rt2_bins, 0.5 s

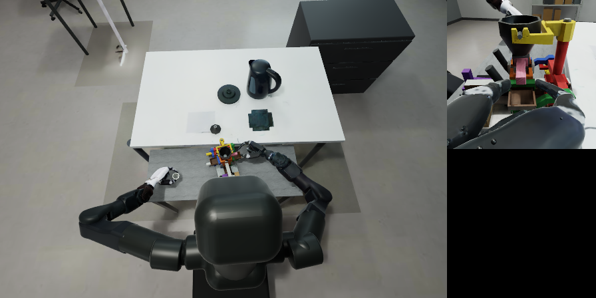R 466 -61 69, -21 94 -25, 98 22 -1, 30, tips -1 99 167, -3 151 182, -10 98 117, -31 99 119, -48 100 120. L 361 299 -9, -6 -62 -78, 99 -12 2, 35, tips -7 108 159, -6 168 168, 8 110 110, 33 113 109, 41 114 111. Camera 40 24 1092, 40 1 -92, -2 -100 -2

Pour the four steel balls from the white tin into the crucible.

0 128 128 128 128 128 128 153 128 128 128 128 128 128 128 128 128 128 128 128 128 128 128 159 88 148 125 114 88 255 128 128 128 128 128 128 128 128 128 128 128 128 128 128 128
